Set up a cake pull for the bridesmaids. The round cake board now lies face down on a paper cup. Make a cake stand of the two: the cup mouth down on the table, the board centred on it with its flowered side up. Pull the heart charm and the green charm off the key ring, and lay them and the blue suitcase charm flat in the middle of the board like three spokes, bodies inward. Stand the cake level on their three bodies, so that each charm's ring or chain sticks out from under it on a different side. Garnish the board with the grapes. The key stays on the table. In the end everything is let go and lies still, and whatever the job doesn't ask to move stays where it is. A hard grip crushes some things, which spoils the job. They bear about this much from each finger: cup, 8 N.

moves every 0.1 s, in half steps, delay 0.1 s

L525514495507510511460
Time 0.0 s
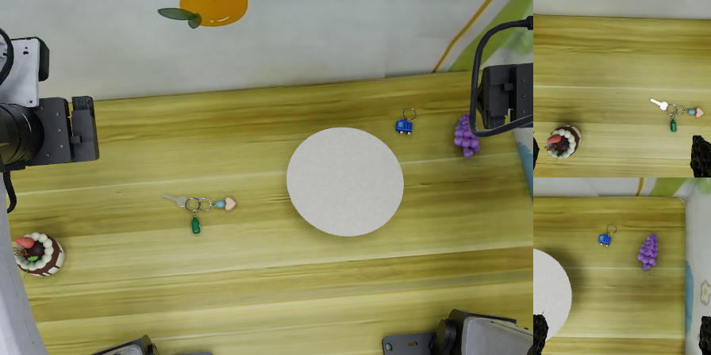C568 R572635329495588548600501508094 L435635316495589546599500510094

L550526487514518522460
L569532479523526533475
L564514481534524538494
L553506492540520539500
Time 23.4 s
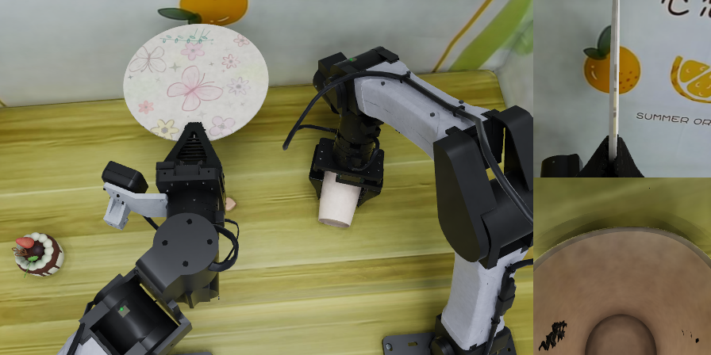C568 R528703318492593464597499477065 L475635319494507600500400508003

hold
hold
R500500502502500500515
R500500502502500500515
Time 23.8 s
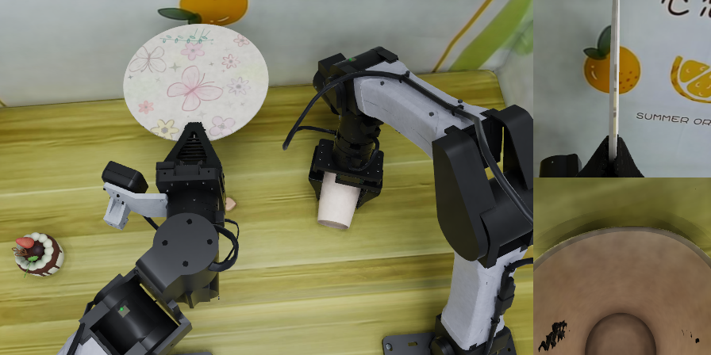C568 R527703317492592463597500477068 L475635319494507600500400508003

R500500502502500500509
hold
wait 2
R500500502517500496500
R502500504533500492500
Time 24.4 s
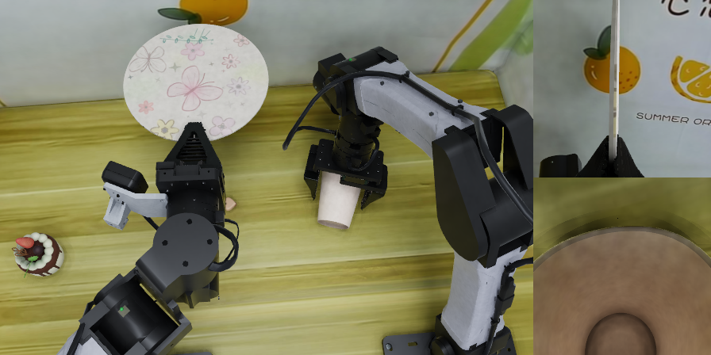C568 R527703317492592463597500477080 L475635319494507600500400508003

R503500506545500489500
R498492516558500488500
R497490530566502489500
R498494534568506489500
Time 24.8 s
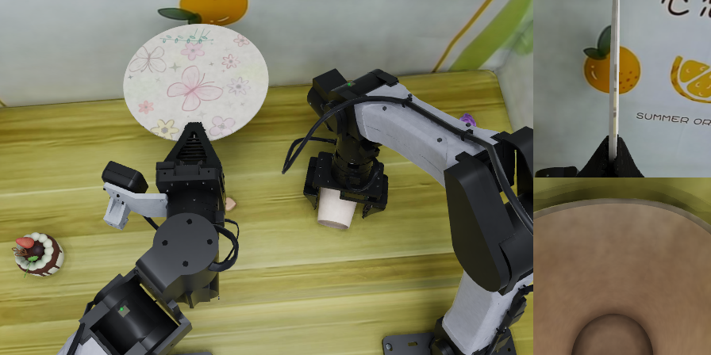C568 R528703314496597476598499480080 L475635319494507600500400508003

R500496536568508489500
R498494540570508490500
R495490544570508490500
R495488546571508492500
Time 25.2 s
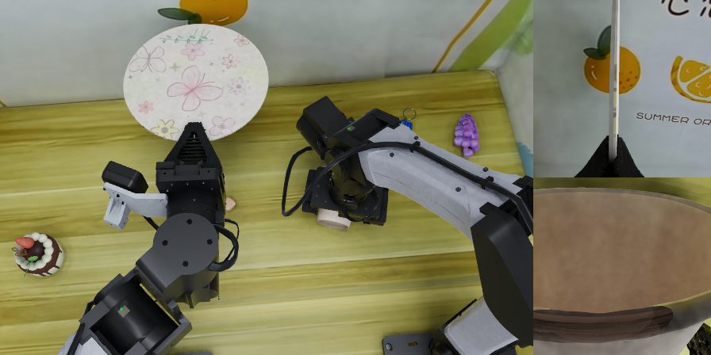C568 R528704312503600499598497481080 L475635319494507600500400508003

R495484548573508492500
R497482546573510494500
R495478548575510494500
R493474547575510496500
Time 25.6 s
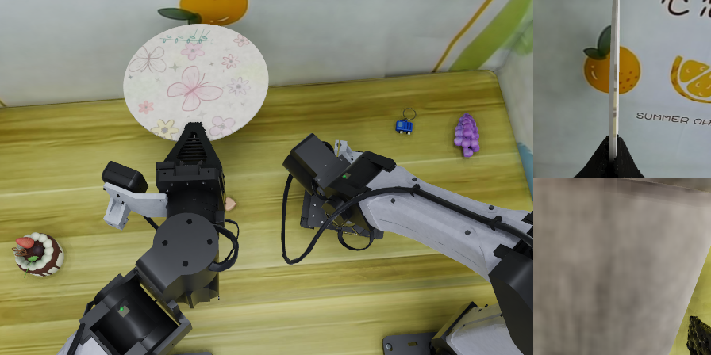C568 R529706312510597524598494483080 L475635319494507600500400508003

R491470549577510498500
R491468547576510500500
R493466546576512500500
R495466542576512500500
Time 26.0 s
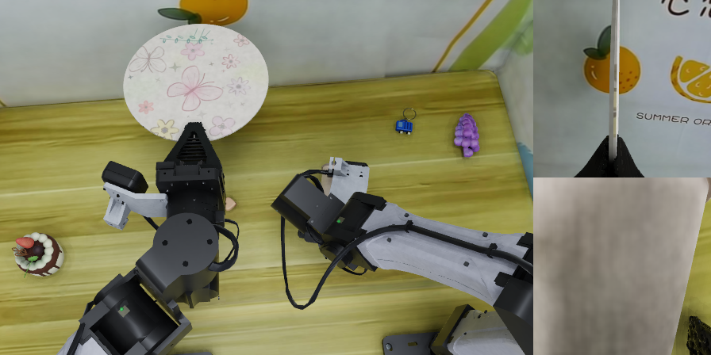C568 R529706313515586548598493483080 L475635319494507600500400508003

R496466538576510500500
R496466536576510500500
R494466534574510502500
R496466532574510502500
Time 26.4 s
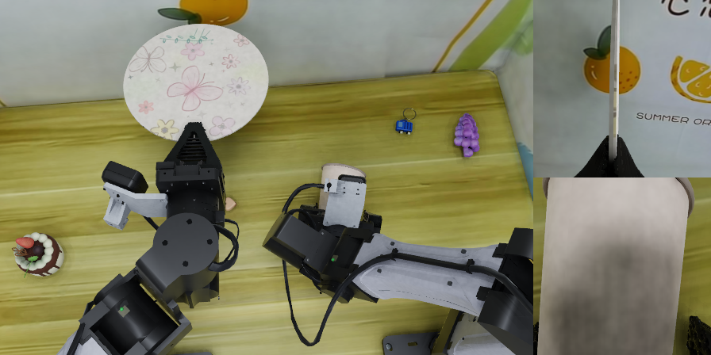C568 R529705315518569570598492483080 L475635319494507600500400508003

R497466526574510502500
R498466522572508502500
R498466518556508506500
R500468514539506510500
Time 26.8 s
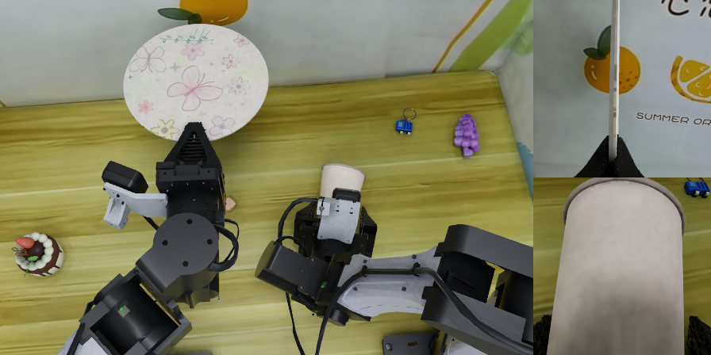C568 R528705317521547586598491481080 L475635319494507600500400508003

R499468512529506513500
R499470510523506511500
R499472508521506510500
R501474506519504508500
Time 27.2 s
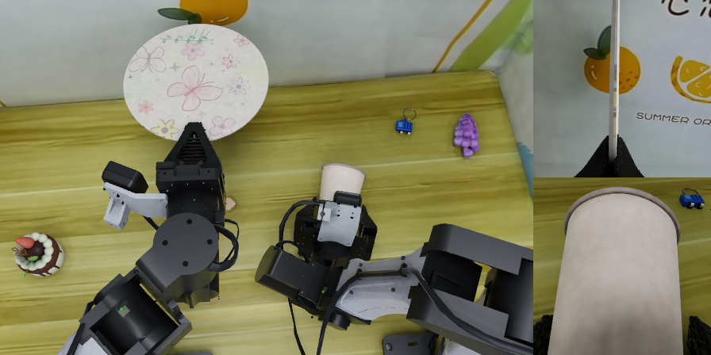C568 R528704317521541589598494480080 L475635319494508600500400508003

R499478506517504508500
R500482504513504506500
R498486504510502505500
R500494502
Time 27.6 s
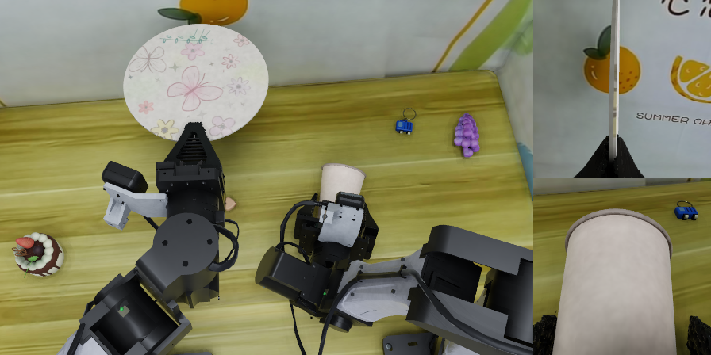C568 R528701318521536591598498478080 L475635319494508600500400508003

hold
hold
hold
R500502498498500498481
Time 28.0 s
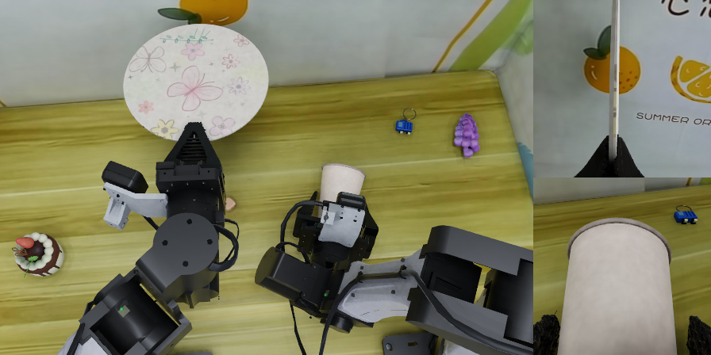C568 R528701318521534592597500478080 L475635319494508600500400508003

R500502498498500498481
R500502500498500498490
hold
hold
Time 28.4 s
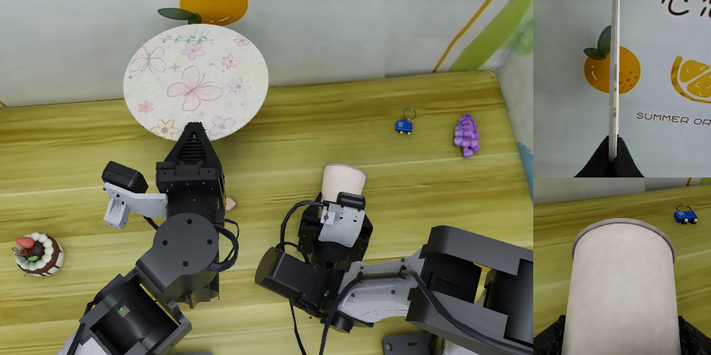C568 R528701318521534592597500478062 L475635319494508600500400508003

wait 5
R500484500481500504500
R500466500467500506500
R498458498454500513500
R502464496448500514500
R509490489441498508500
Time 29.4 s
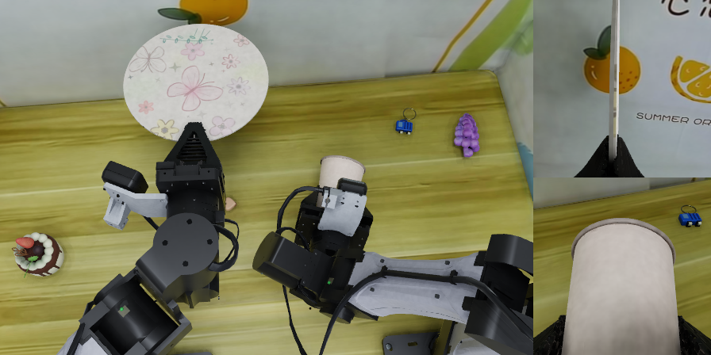C568 R526694319519545587597503477062 L475635319494508600500400508003

R512504483435496505500
R508506483435494507500
R502500482437492509500
R498496482438492511500
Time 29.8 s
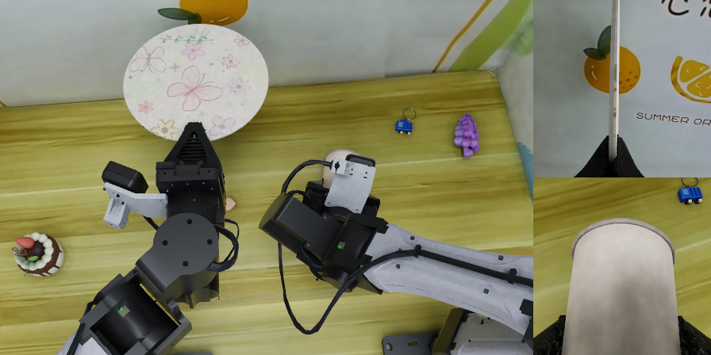C568 R528692320518567572597501474062 L475635319494508600500400508003

R496496479438490513500
R494496479438490515500
R494498477438490515500
R493504475438490515500
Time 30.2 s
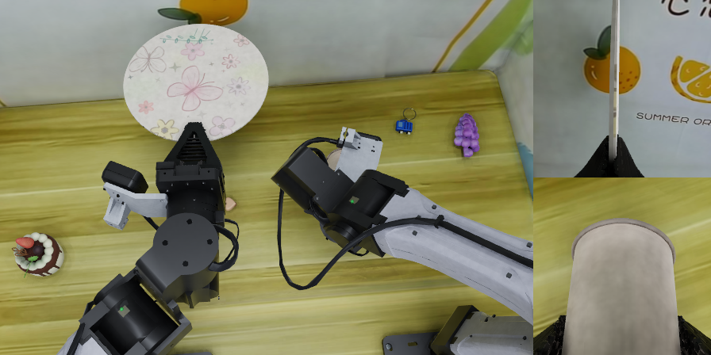C568 R528690320514585551596500473062 L475635319494508600500400508003

R491508473436490515500
R491510473436490517500
R489506473438490519500
R489504473437490521500
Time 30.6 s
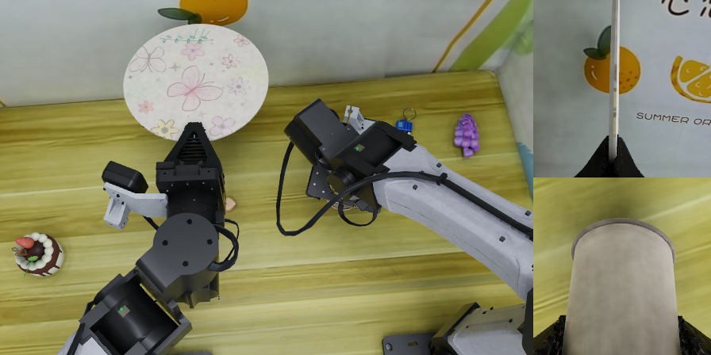C568 R529690320509596526596498473062 L475635319494508600500400508003

R489504473437490521500
R489504473437492521500
R487504470437492521500
R488504466437492523500
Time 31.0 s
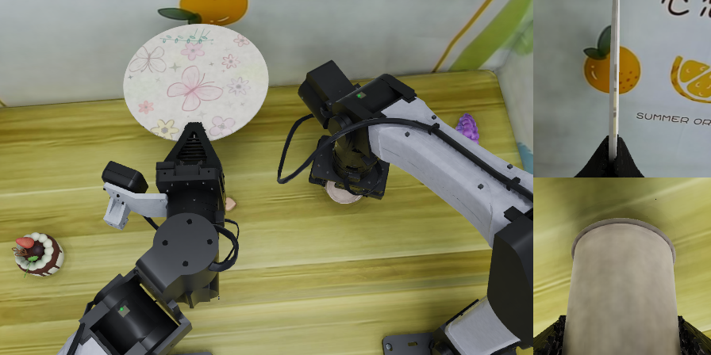C568 R529692320503600500597497474062 L475635319494508600500400508003

R490504467437494523500
R490506467443496522500
R491506469451496521500
R489504469456496519500
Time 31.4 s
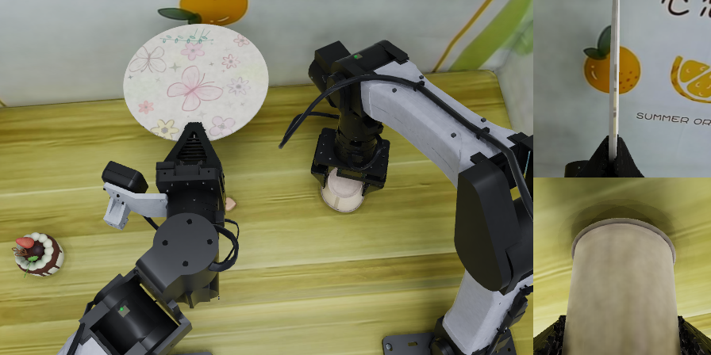C568 R529694320498597475597496476062 L475635319494508600500400508003

R489502471462498518500
R488502477472500517500
R490502477480500514500
R492500477483502512500
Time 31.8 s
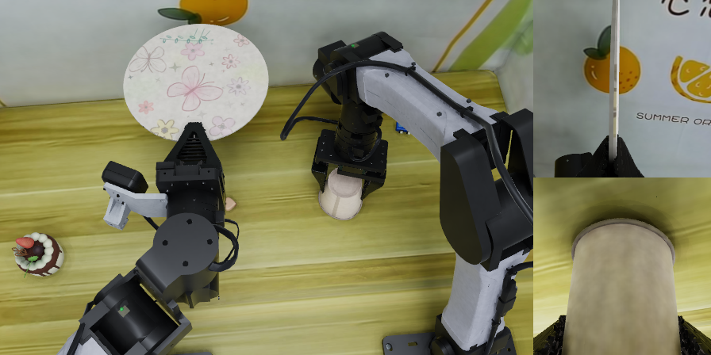C568 R528696319495593464597497478062 L475635319494508600500400508003

R492500479485502510500
R494500479485502508500
R494500479485502508500
R494500479485502508500
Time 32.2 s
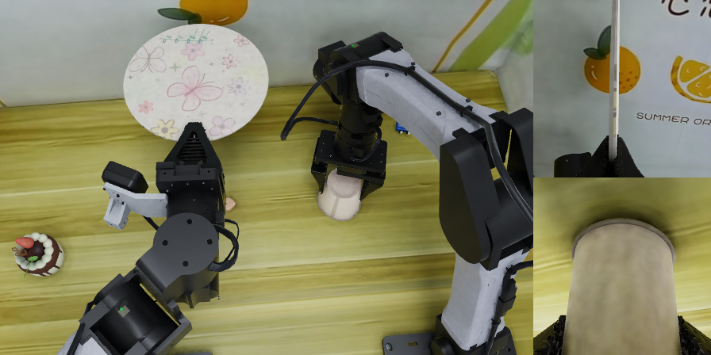C568 R528697318494593463598497478062 L475635319494508600500400508003

R494500479485502508500
R496498481487502507500
R498498486491502505500
R499498490494502503500
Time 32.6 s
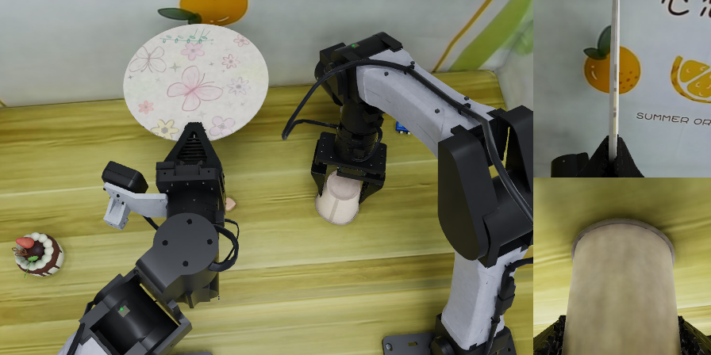C568 R527697317492591459598499478062 L475635319494508600500400508003

R501498494
R502500496
R502502496
hold
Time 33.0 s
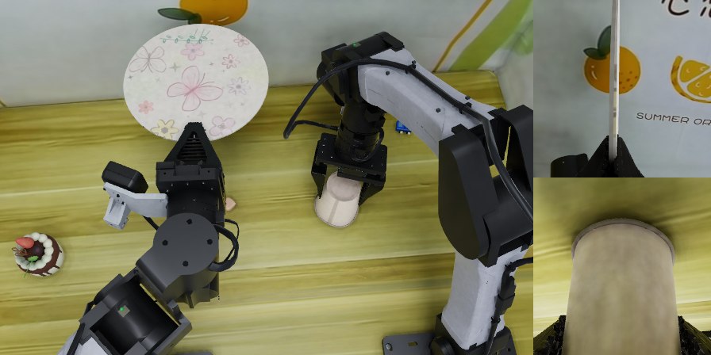C568 R527696316490590457597500477062 L475635319494508600500400508003

hold
hold
hold
hold
R500500502502500498522
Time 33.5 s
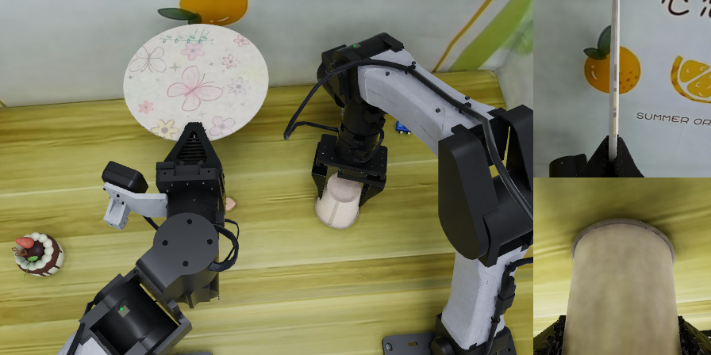C568 R527696316490590457597500477062 L475635319494508600500400508003

R500500502502500498522
R500500502502500498512
hold
hold
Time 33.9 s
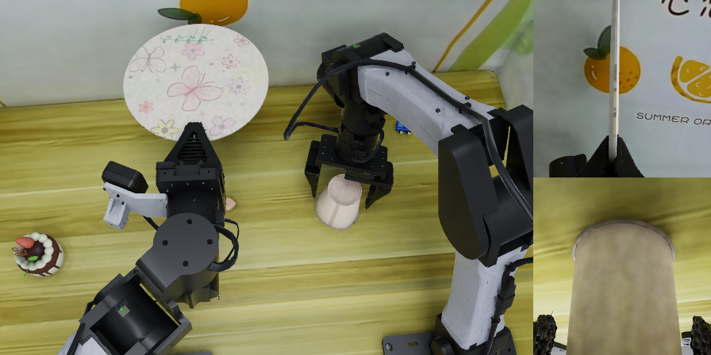C568 R527697316490590457597500477084 L475635319494508600500400508003

hold
R502482504
R502464504
R502440504515500496500
R499420508529500495500
R512412521543500493500
R518410534549498491500
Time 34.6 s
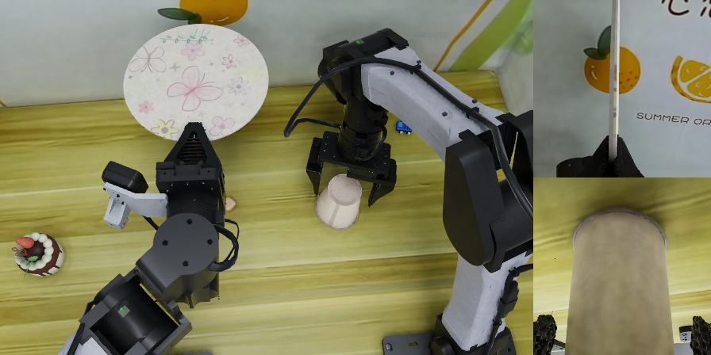C568 R528692316491592461597499477084 L475635319494508600500400508003

R536436554543498491500
R548462572537498492500
R554478578531496493500
R558482591533494496500
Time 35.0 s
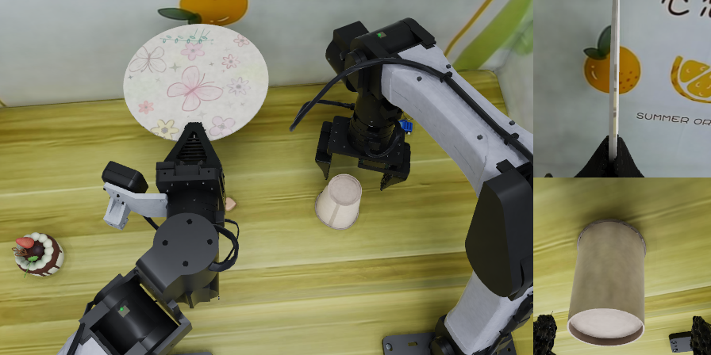C568 R533684320495597476597499477084 L475635319494508600500400508003

R555482601536490498500
R549486602536488498500
R549500602534488498500 L521518492500502500497
R547512602535488496500 L544536485502504500497
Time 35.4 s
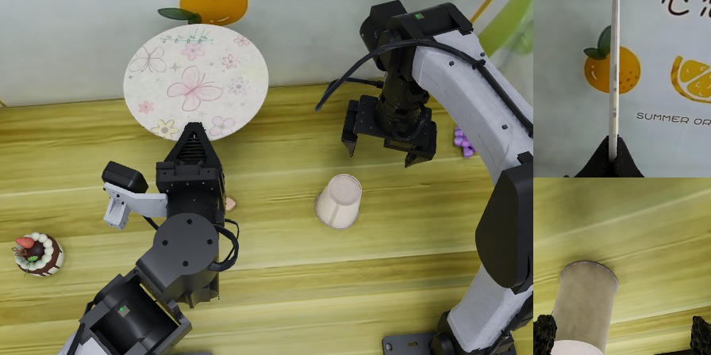C568 R542683330497599485597499477084 L476635319494508600500400508003

R547520604535488496500 L559550480502506498497
R545530602537488496500 L558552482504502496497
R544542597537488496500 L550538481509498491497
R542552591537488494500 L548528481511496487497
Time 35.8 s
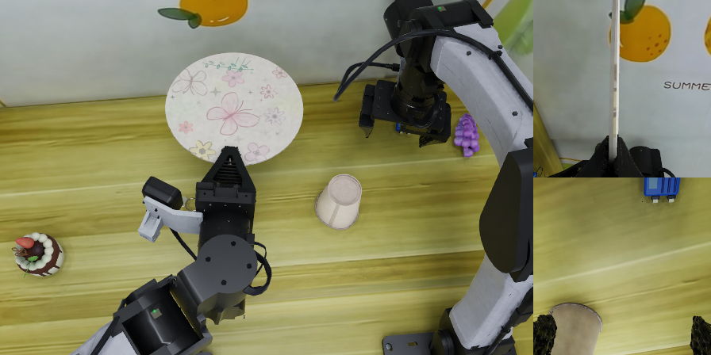C568 R549687340499600495598500480084 L487646315502511599507401511003

R540560589535488494500 L546526481512494485497
R540560593537488494500 L546528481510494483497
R540556597539490494500 L544526481510494483497
R527534581533492496500 L546528481510496483497
